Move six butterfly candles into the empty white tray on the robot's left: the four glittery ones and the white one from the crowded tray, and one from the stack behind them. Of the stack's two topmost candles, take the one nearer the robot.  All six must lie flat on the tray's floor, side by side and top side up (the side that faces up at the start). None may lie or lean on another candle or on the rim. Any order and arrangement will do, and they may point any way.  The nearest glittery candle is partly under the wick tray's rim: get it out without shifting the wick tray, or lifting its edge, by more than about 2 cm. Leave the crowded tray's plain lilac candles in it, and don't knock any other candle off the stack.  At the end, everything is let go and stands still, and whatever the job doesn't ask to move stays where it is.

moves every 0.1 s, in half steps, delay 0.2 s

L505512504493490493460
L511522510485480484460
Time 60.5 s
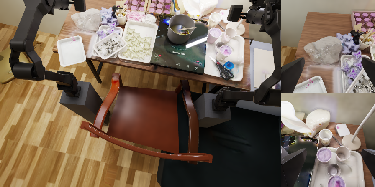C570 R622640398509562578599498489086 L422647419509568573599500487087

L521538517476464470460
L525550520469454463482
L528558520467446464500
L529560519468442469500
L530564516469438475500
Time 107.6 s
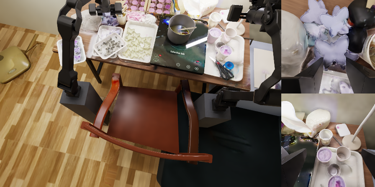C570 R622640398509562578599498490086 L454695449497595531600501507029

L436488413502494499500
L431502406
L431502409502496499500
L431502409
L431502409500496500500
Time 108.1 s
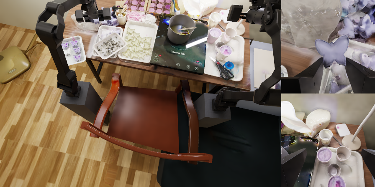C570 R622640398509562578599498490086 L440690431496595532599500511029

L432504408
L431502409501496502500
L430502407
L431500409502498499500
L432508408502496499500
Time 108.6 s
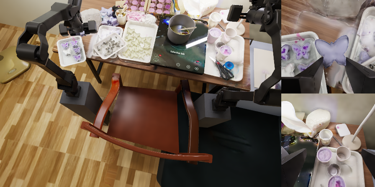C570 R622640398509562578599498490086 L421690406495594532599501514029

L434514407
L437530415
L440544420500498500500
L456548440
L469542456
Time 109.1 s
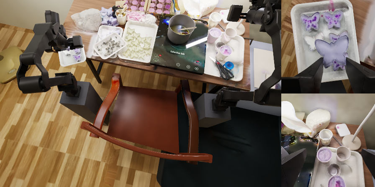C570 R622640398509562578599498490086 L404694384495594533599500517029

L486524478
L496508493
hold
hold
hold
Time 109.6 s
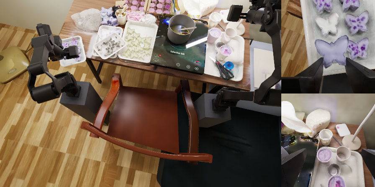C570 R622640398509562578599498490086 L399700376495594533599499517029

L499516498500494500500
L498534497501490502500
L499540498501494502500
L500538500
L500528500
L500522500
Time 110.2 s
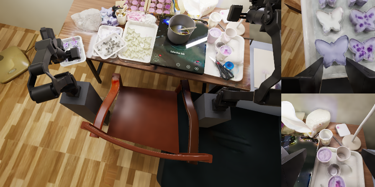C570 R622640398509562578599498490086 L398706376493594534598500521029

L500510500
L500504500
hold
hold
L500500500500500500514
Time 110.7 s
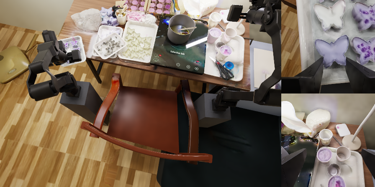C570 R622640398509562578599498490086 L398710376493594534598500521029

L500500500500500500510
hold
hold
hold
hold
hold
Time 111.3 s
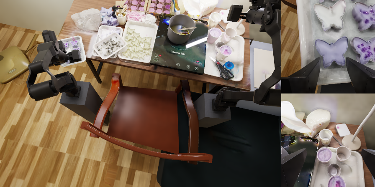C570 R622640398509562578599498490086 L398710376493594534598500521038

hold
L500486500
L500474500
L502454499
L501442497
L501424494
L501414494
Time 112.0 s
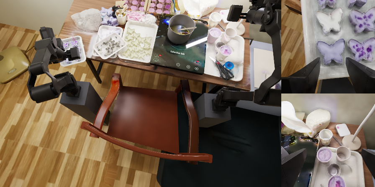C570 R622640398509562578599498490086 L398703376493594534598500521038

L501426494
L499444496
L501472497
L499492498
hold
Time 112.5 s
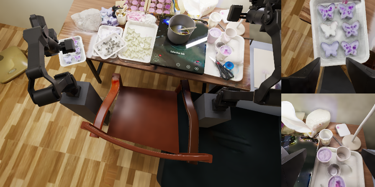C570 R622640398509562578599498490086 L399686375493594534598500521038

hold
hold
hold
hold
hold
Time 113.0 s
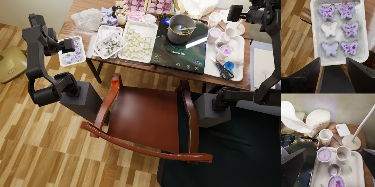C570 R622640398509562578599498490086 L398686375493594534598500521038

hold
hold
hold
hold
hold
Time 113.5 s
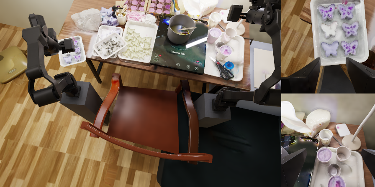C570 R622640398509562578599498490086 L399686375493594534598500521038

hold
hold
hold
hold
hold
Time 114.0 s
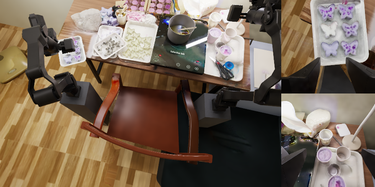C570 R622640398509562578599498490086 L399686375493594534598500521038

done
